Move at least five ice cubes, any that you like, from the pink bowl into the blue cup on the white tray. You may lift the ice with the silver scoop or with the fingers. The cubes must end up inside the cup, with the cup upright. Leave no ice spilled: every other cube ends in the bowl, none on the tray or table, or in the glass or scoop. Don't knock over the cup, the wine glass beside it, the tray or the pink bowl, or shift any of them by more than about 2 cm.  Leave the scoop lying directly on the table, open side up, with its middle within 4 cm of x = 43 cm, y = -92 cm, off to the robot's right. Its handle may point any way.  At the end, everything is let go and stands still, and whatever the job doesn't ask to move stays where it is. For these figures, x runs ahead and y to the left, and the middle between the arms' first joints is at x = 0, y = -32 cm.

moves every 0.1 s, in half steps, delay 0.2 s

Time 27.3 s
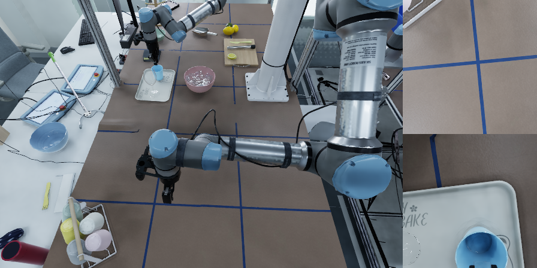C555 R425723546500600500520500598022 L473700325497600499512501599087

hold
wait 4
R504510498
R506518498
R508526496
R512534495
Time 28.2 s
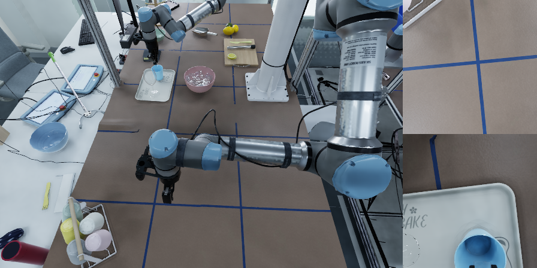C555 R425723546500600500520500598022 L473700325497600499512501599087

R512538495
R510540498
R508542500
R508540502
R506542500
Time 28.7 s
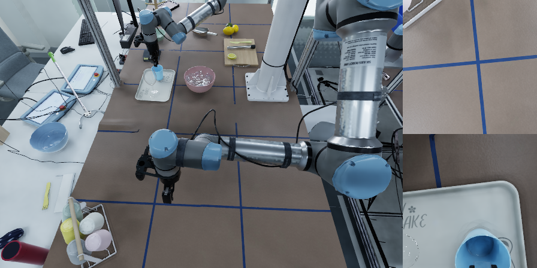C555 R425727545500600500520500598022 L473700325497600499512501599087

R506542500
R504542498
R504542496
R504538496
R504536498
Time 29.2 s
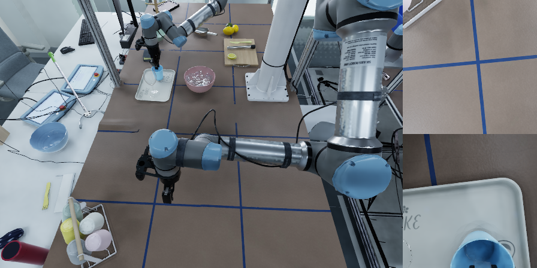C555 R426733546500600500520500598022 L473700325497600499512501599087

R504532498
R504528498
R504522498
R504516496
R504512496500500500514
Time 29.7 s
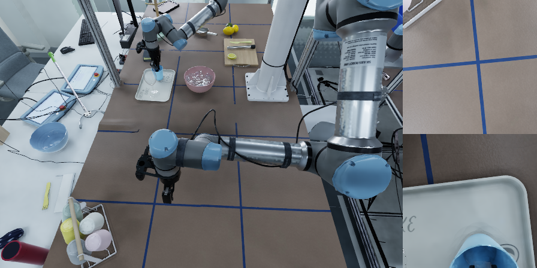C555 R426737546500600500520500598022 L473700325497600499512501599087

R504508496500500500505
R504506498500500500505
R504504498500500498505
R504504498
R504502498
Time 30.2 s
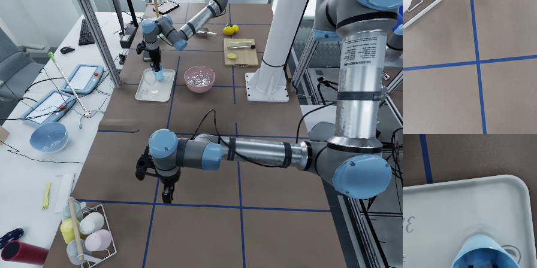C555 R426738546500600500520500598028 L473700325497600499512501599087

R504502498
hold
hold
hold
hold
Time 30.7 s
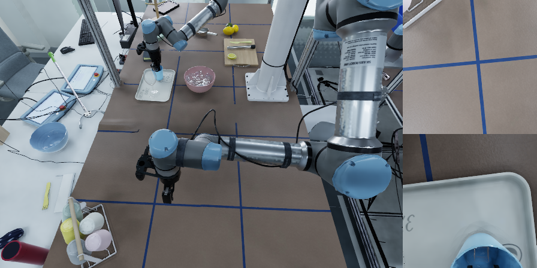C555 R426739545501600500520500598026 L473700325497600499512501599087

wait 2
R498492500
R498486500
R498476500
R498466502
R496458506
R496454508
R496452508
R496452506
